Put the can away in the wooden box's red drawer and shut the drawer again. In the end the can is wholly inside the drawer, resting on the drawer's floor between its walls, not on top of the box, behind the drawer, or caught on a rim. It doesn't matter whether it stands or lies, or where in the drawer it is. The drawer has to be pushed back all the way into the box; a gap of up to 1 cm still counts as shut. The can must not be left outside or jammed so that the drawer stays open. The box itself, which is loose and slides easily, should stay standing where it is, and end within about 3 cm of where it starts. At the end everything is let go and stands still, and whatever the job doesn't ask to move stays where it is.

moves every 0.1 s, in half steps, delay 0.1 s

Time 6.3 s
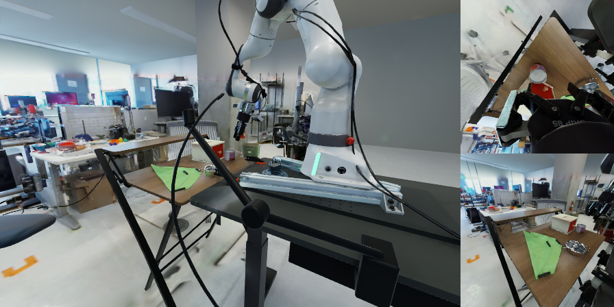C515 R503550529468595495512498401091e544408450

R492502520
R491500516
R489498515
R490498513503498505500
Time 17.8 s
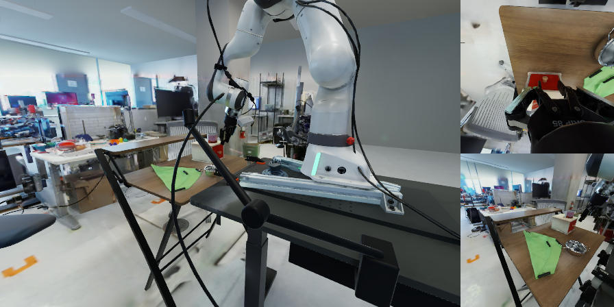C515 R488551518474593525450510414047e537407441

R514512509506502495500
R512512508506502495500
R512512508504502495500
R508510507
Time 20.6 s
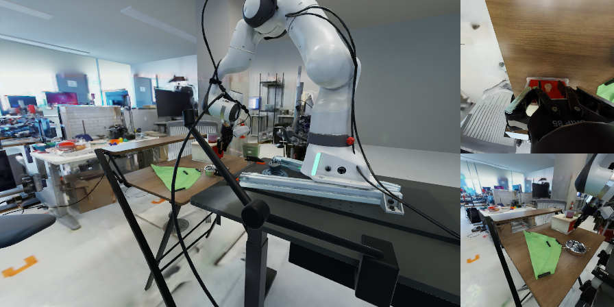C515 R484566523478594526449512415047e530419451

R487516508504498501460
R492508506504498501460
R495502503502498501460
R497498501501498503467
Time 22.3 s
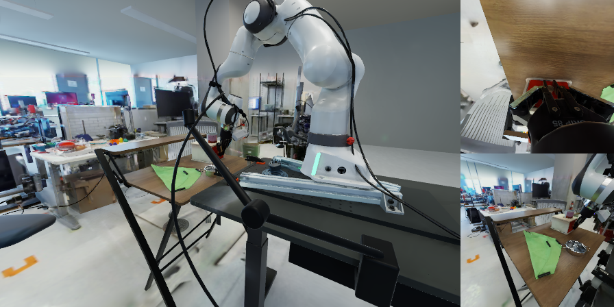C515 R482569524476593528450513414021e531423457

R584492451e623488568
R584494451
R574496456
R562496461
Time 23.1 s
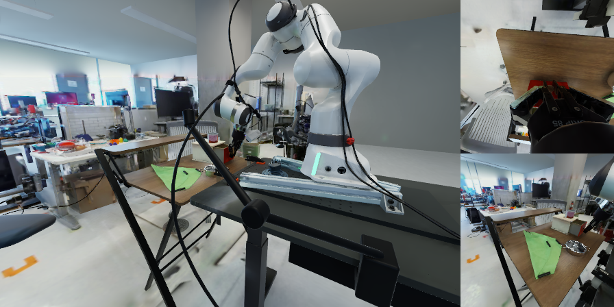C515 R499569516476593527451513414021e556422470

R531494468
R531494468
R530496470
R530496470e510480487
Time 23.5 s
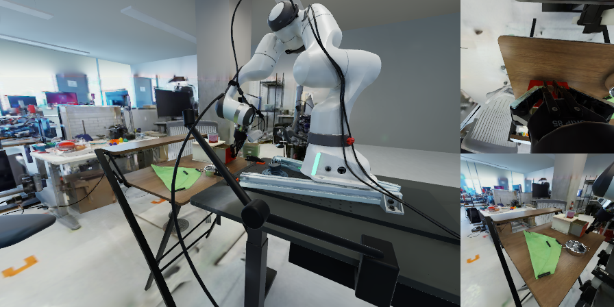C515 R502569514476593528450513414021e558422471

R525496472e506480487
R521494473
R520494475
R515494478
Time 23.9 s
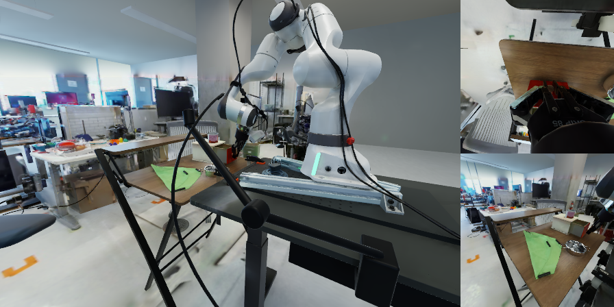C515 R503569513476593528450513414021e559421471

R515494479
R513494479
R512496481
R507496485
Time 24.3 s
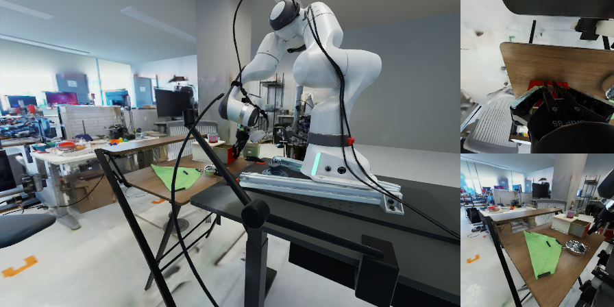C515 R505569512477593528450513414021e559420470

R501496490
R499496497
R496496501
R494496505
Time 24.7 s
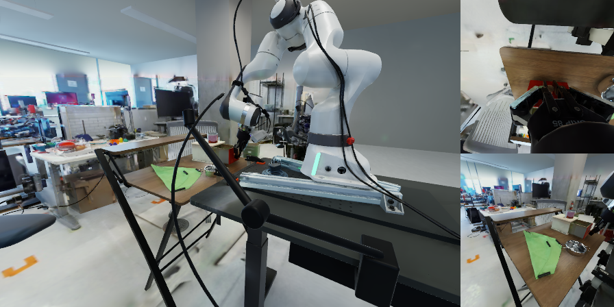C515 R506569510477594527450512414021e559419469

R494498505
R494498505
R494498505
R494498505
R496498505
R498498506
R498498506
R498500506
R498500506
R498500506
R501500504502500501518
R501500504502500501518
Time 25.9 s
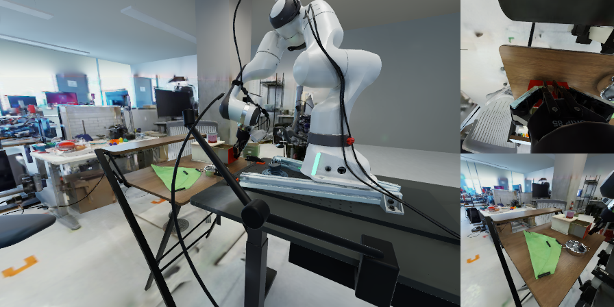C515 R505569510477593527451512414021e559419469

R501502504502500501518
R504502501500502500510
R505506497
R506506495
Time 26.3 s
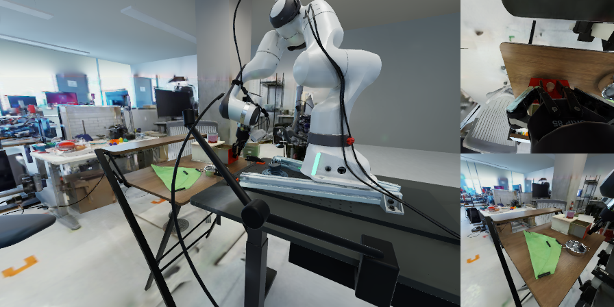C515 R504568511476593528451513414039e559419469

R508506496
R506506495
R506506495
R504506495
R502506494
R502504494
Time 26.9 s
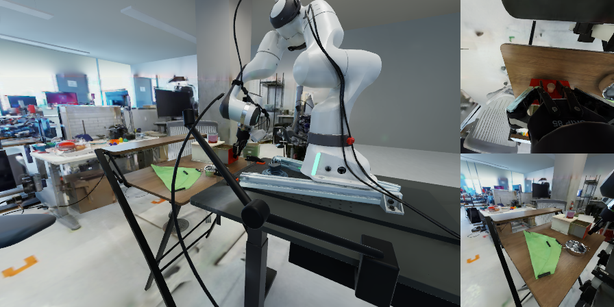C515 R505568511476593527450513414039e559419469

R506492494498500499500
R513478492497500497500
R518454489491502495507
R521430486487500494507
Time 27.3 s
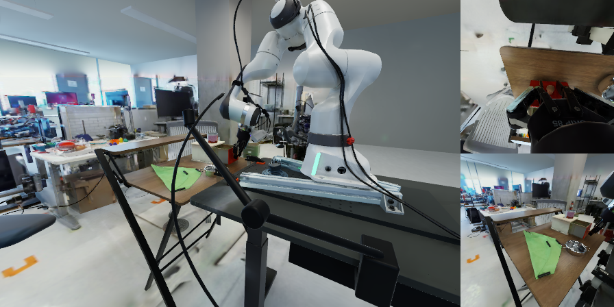C515 R506569510477594526449512415040e558418467

R518416491488496492523
R499398496491496495518
R485390495490496497515
R481398486490500499505
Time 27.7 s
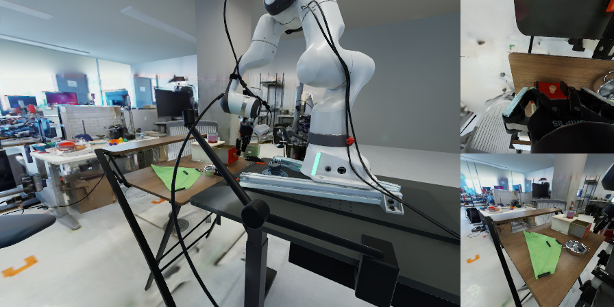C515 R511564510482596520450509414058e551409456

R480390483484502497522
R491414481484502497522
R492398487480504496519
R465400504479504493515
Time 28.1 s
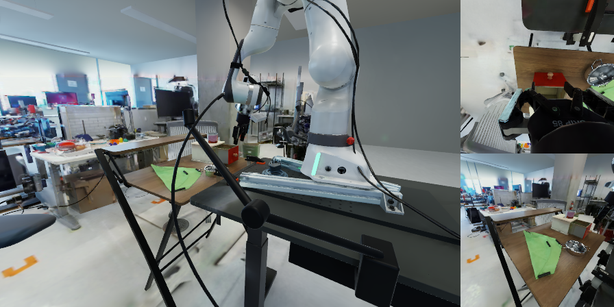C515 R507549511484598515451506413081e548400437

R436398524482504490506
R414420540486502491505
R409448549490502491500
R415472551492502487500
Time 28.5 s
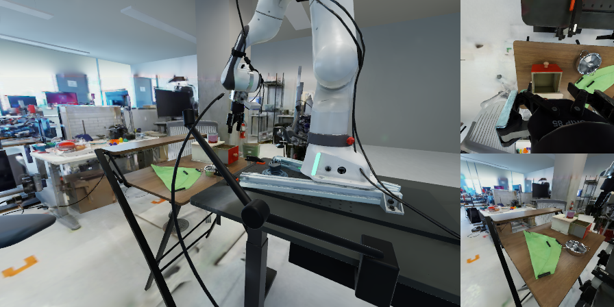C515 R499536514487599508450500413091e551397433

R418490556492502485500
R416496562493500483500
R416498562495500484500
R418498560496500486500
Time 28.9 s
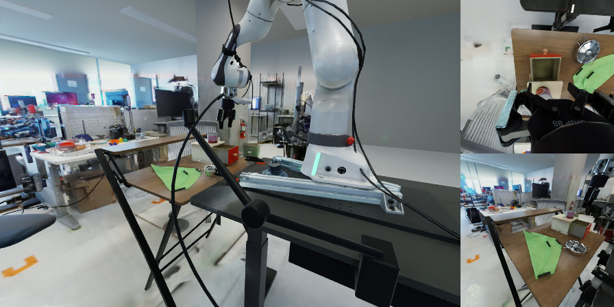C515 R487532521490599504450499413091e544400435

R425496554496500486500
R433496548496500486500
R451494537497500489500
R458494533497502491500
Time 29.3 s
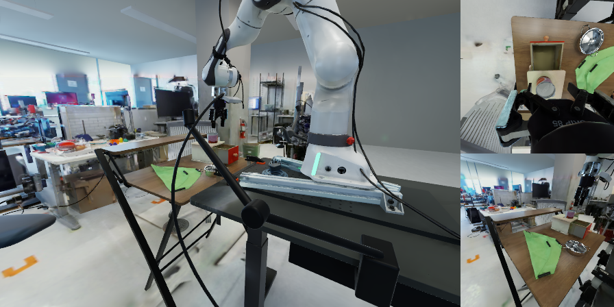C515 R478532526494600502450499413091e537406439

R466494529497502491500
R469492526497502491500
R472492523499500491500
R474492521498500493500
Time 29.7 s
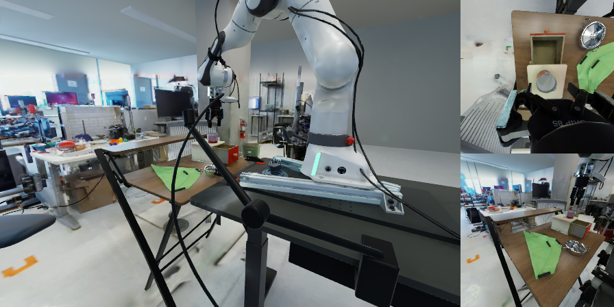C515 R473532530496600501450499413091e533410441

R483492516498500493500
R485492516498502493500
R485492516498502493500
R480490517498502493500
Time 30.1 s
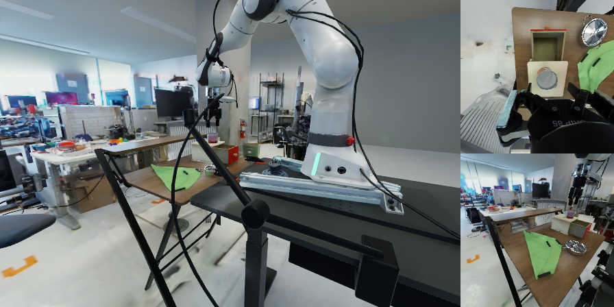C515 R470532532497600501450499413091e531412443

R483490514498500493500
R486492510498500493500
R491492508498500493500
R496492507
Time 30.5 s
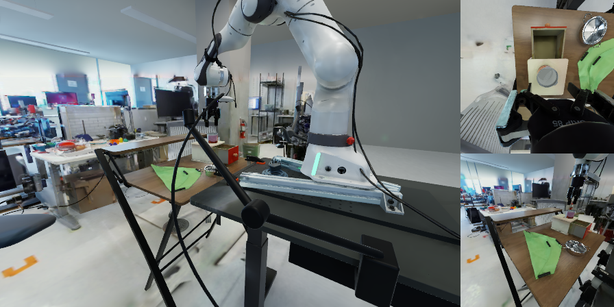C515 R469532533498600500450499413091e530413443

R496492505
R496492505
R496492505
R497496503
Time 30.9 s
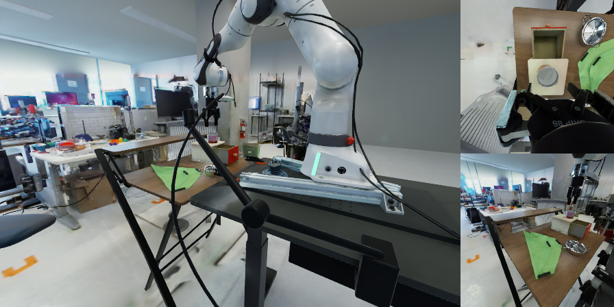C515 R468531533500600500450500413091e529414444

hold
hold
hold
hold
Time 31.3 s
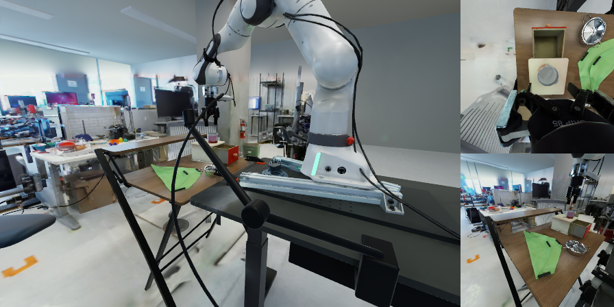C515 R468531534501600500450500413091e529415445

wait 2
R501510496
R504520495
R507538492
R509552490
R509558490
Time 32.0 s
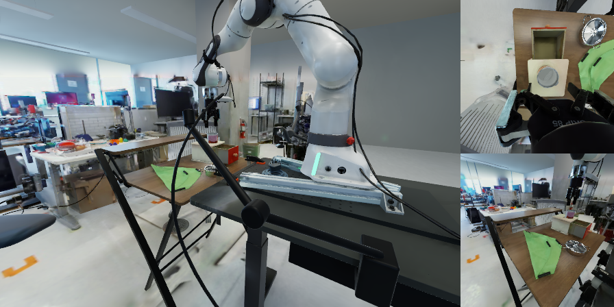C515 R468533533501600499450500413091e529415445

R509558492
R506552495503498505500
R503546497503498505500
R501538498502498507500
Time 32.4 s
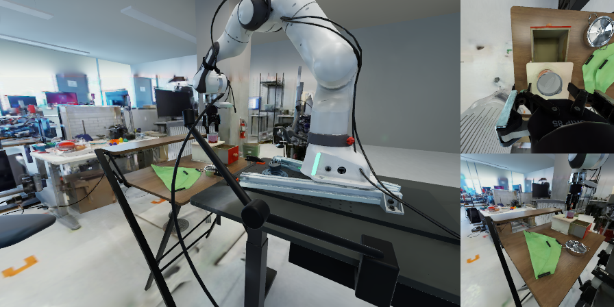C515 R470542532503600499450500413091e527418447

R499532497502498507500
R499520497502498507460
R499512497502498507460
R497506497502498507460
